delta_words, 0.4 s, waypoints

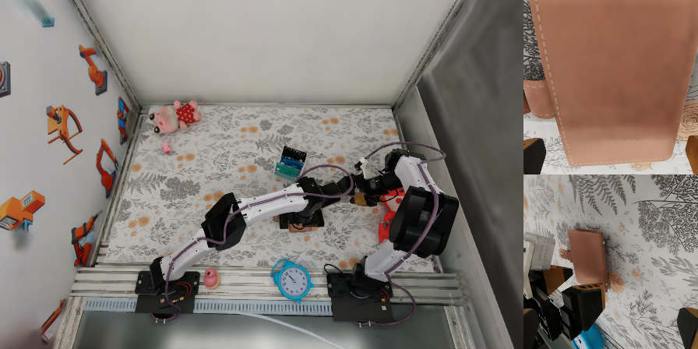R 267 837 377, -70 72 0, 72 70 -2, 92. L 118 916 309, -2 100 -2, 100 2 6, 89. Camera 946, -1 87 48, 100 1 0

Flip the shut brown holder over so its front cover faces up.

R right 0 tipaway 0 open 1 L right 4 down 6 away 1 tipaway 1 tipright 1 open 1
